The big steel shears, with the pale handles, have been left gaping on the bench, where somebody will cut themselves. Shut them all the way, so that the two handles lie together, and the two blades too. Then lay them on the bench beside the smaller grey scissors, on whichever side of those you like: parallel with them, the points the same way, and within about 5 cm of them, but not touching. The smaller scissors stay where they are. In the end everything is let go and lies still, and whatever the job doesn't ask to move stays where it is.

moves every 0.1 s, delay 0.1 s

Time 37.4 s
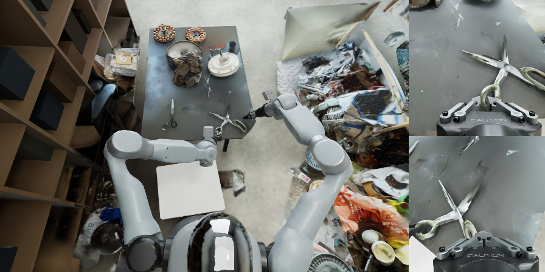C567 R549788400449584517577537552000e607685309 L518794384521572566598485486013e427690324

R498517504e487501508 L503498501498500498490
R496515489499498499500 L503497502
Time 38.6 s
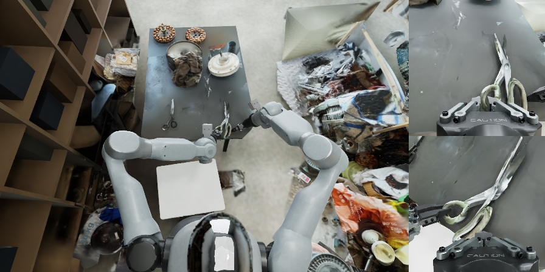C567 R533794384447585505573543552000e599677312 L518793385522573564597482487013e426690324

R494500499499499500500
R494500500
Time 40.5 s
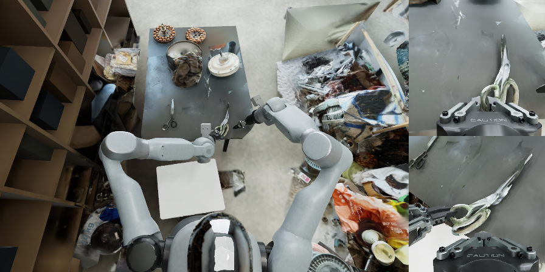C567 R537782384446584508574542553000e597665309 L515790385524573564597480487012e422689322

R529482489510506499540 L463495507499495495490
R526486490508506499540 L466501505498496496490
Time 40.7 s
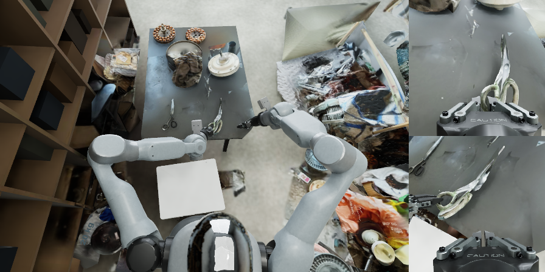C567 R542778384447583518576537553016e602659303 L507787387524573564597476491012e414688318

R526486489508505500540 L464501507498495497490
R529484489509505500540 L462500508499494496490
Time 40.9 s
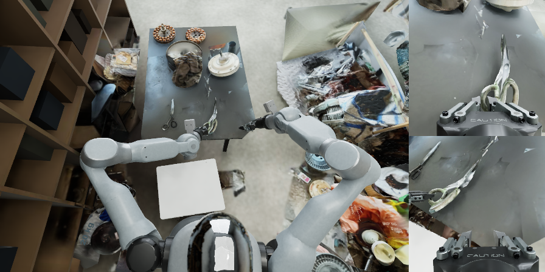C567 R547775382448581526578534553044e607656297 L500788388525573564596473494012e408688314

R530486489507506499540 L465500507499495496490
R528486488507505500535 L464503507499495497490
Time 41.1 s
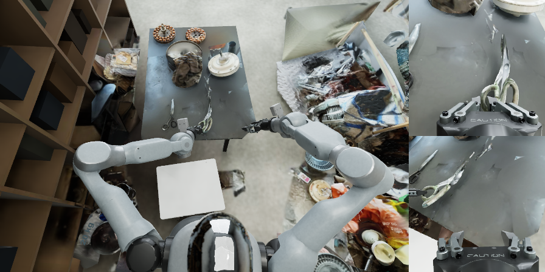C567 R553771381449579533580530552072e612653291 L494788389525573564595470498012e404688311

R528485489507505500521e530500464 L465503508499495496490
R529488489506505500510e529503465 L465504507499495497490
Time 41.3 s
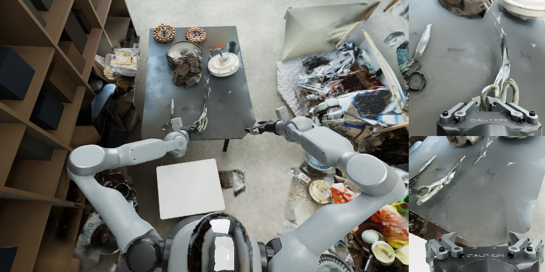C567 R558768380450577539582527551094e617652285 L488788390525572564594467500012e399689307

R515493492503503500500 L476503505499496498490
R507499495 L483506503499497498490
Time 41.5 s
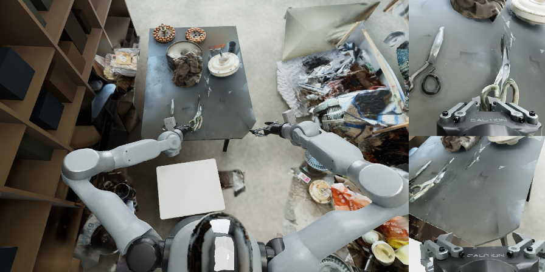C567 R562765378451575544583526549100e622653279 L482788391525572564594465503012e396689304

R503502497 L483508504
R504503498 L481509504500497499490
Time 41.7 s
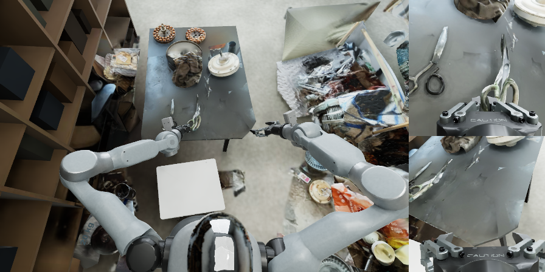C567 R562765378451575544583525549100e622652278 L480789391526572564593463504012e395690303

R504503498 L484507504
R504503498 L487505503
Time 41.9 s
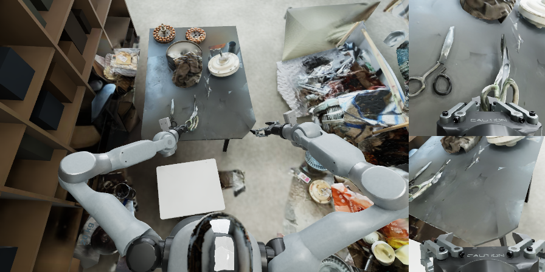C567 R562765378451575544583525549100e622652278 L477791392525572565593463505012e393690302

R503502498 L488505503499498499490
R502501499 L488505503
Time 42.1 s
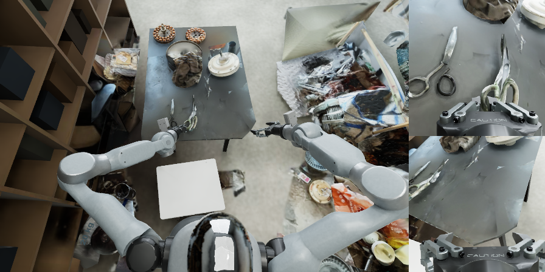C567 R563765378451575544584525549100e623652278 L476791392525572565593462505012e393691301

L488505503
L489504503500498500490
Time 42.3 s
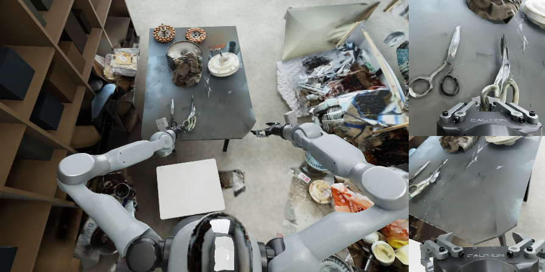C567 R563765378452575544584525549100e623653278 L474792392526572564592461506012e392691300

L490504502
L493502502
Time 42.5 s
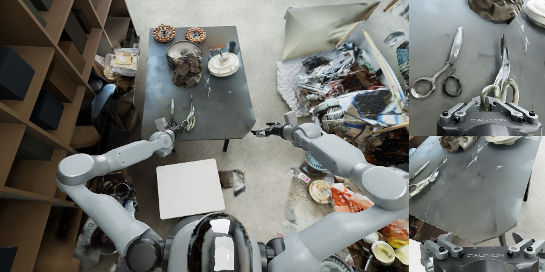C567 R563765377452576544584525549100e623653278 L473792393526572565592461507012e392691300

L495501502
L496501501
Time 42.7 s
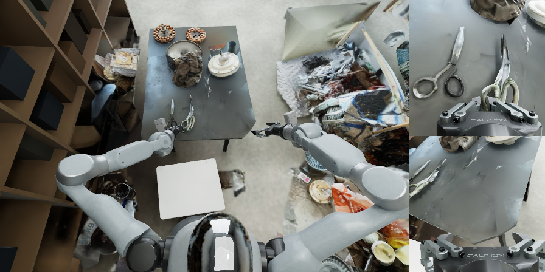C567 R563766377452576544584525549100e623653278 L472793393525572565592461507012e392692300

L496501501
L496501502
L496501501
L497501500
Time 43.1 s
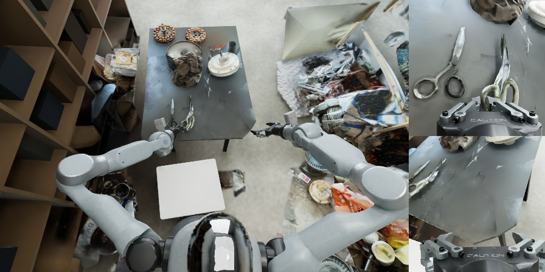C567 R563766377452576544584525549100e623653278 L472793393525572565592461507012e392692300

hold
hold
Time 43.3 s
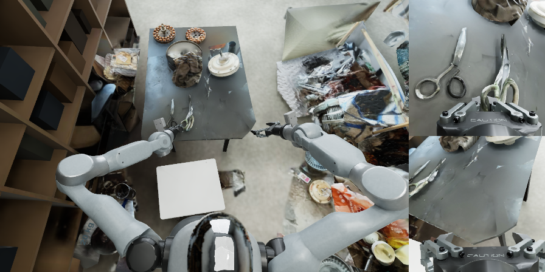C567 R563766377452576544584525549100e623653278 L471793393525572565592461508012e391692300

hold
L500504500
L500509500
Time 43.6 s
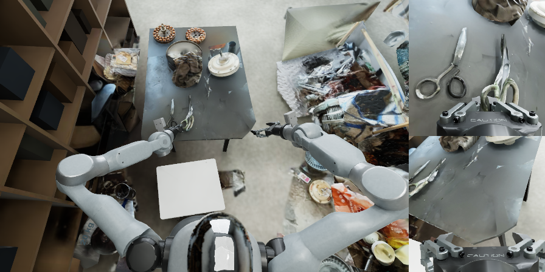C567 R563766377452576544584525549100e623653278 L471793393525572565592461508012e391692300

L501507500500500499514
L501502501500500499508
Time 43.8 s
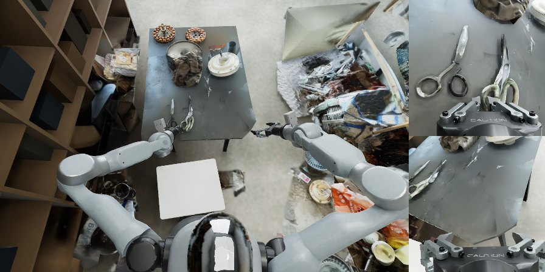C567 R563766377452576544584525549100e623653278 L471795393525572565592461508013e392692300

L500500501500500500505
hold
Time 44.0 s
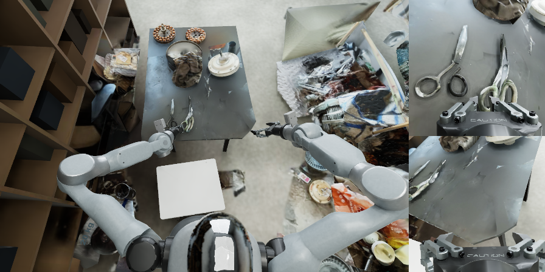C567 R563766377452576544584525549100e623653278 L471795393525572565592461508020e392693300

hold
hold
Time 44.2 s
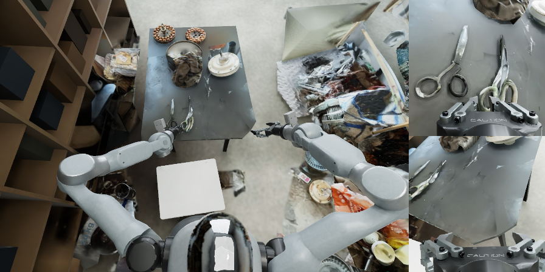C567 R563766377452576544584525549100e623653278 L471795393525572565592461508020e392693300

L498493494
L496486488
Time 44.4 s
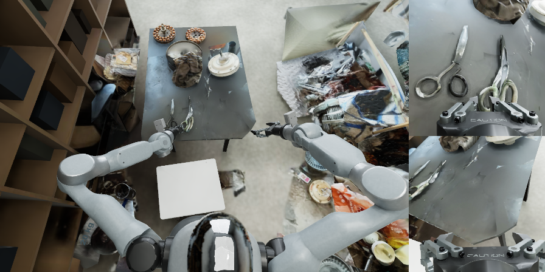C567 R563766377452576544584525549100e623653278 L471795393525572565592461508020e391692300

L494470481
L492460475
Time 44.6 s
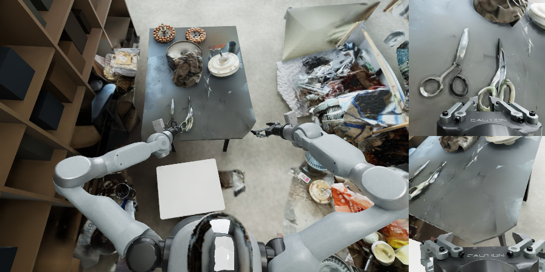C567 R563766377452576544584525549100e623653278 L470791390524572565592461508020e389691296

L495448480500501499540
L499445484500501499540
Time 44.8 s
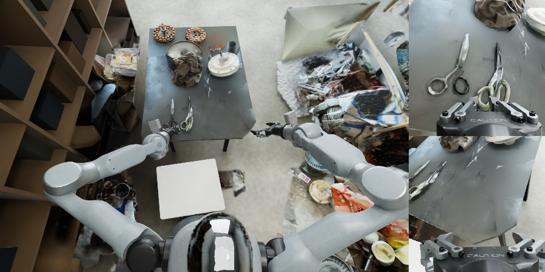C567 R563766377452576544584525549100e623653278 L467782386524572565592462508025e385687290

L502464493501500499540
L503489496500500500540
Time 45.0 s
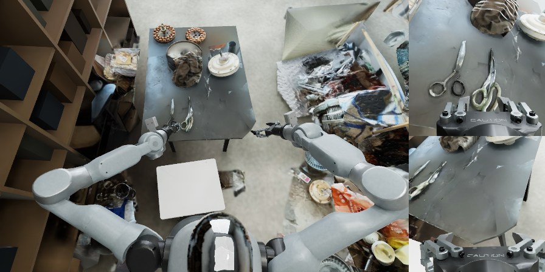C567 R563766377452576544584525549100e623653278 L467773384524572565592461508049e382685286

L500502497499500500540
L501501499500501500528
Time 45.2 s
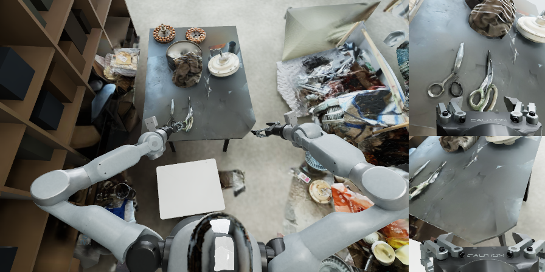C567 R563766377452576544584525549100e623653278 L467770384525572565592461508072e382685285

L500501499500500500513
hold
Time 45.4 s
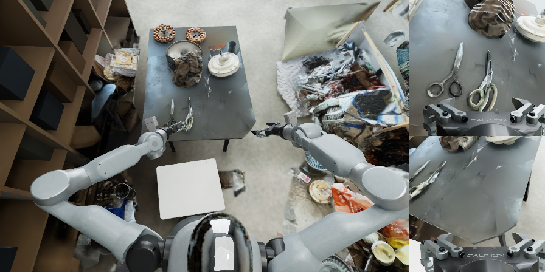C567 R563766377452576544584525549100e623653278 L468770384525571565592461508098e382685285

hold
hold
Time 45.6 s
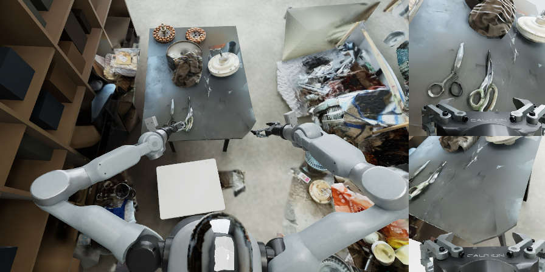C567 R563766377452576544584525549100e623653278 L467770383525572565592461508100e382685285

hold
hold
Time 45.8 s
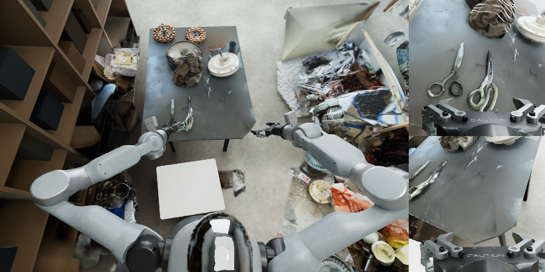C567 R563766377452576544584525549100e623653278 L467770383525572565592461508100e382685285

hold
hold
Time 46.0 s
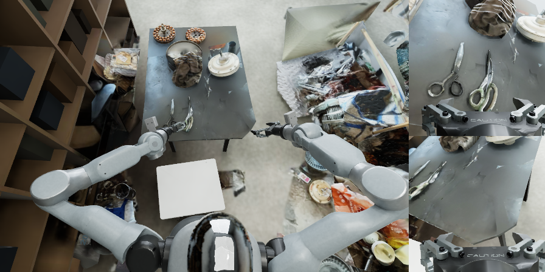C567 R563766377452576544584525549100e623653278 L467770383525572565592461508100e382685285

hold
hold
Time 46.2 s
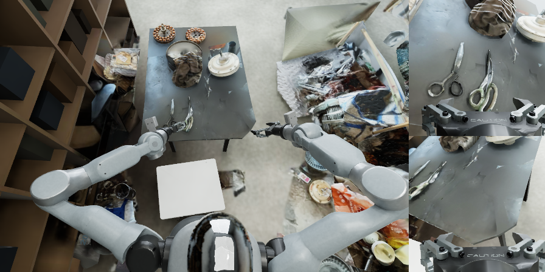C567 R563766377452576544584525549100e623653278 L467770383525572565592461508100e382685285

hold
hold
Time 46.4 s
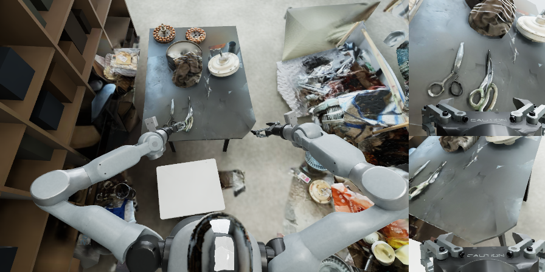C567 R563766377452576544584525549100e623653278 L467770383525572565592461508100e382685285

hold
hold
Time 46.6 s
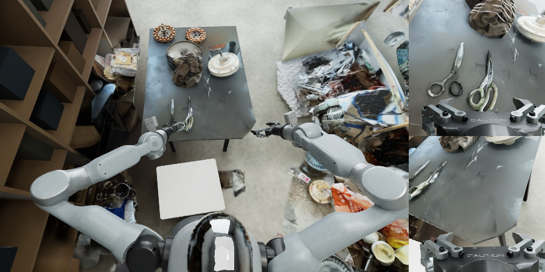C567 R563766377452576544584525549100e623653278 L467770383525572565592461508100e382685285

done
